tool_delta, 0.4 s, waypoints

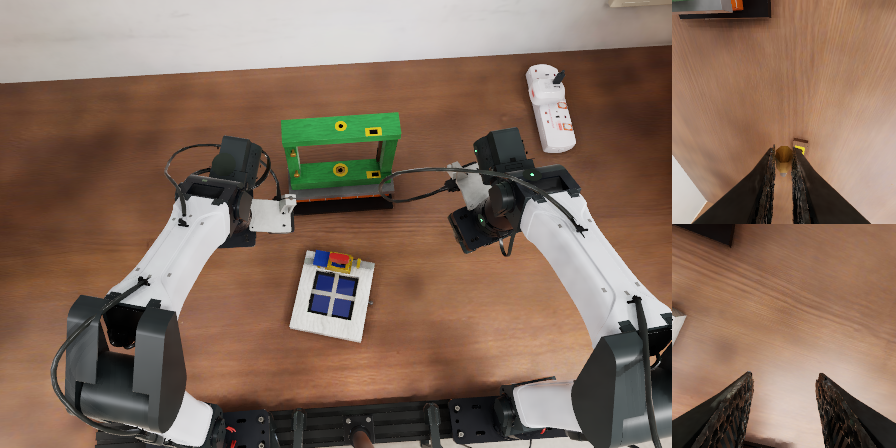R 230 780 287, -4 99 15, 92 -3 39, 50. L -182 812 317, -15 95 26, 6 27 -96, 12. Camera 909, 0 93 36, 100 1 0

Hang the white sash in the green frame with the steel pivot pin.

R513446513499482465501 L497466453515524464488
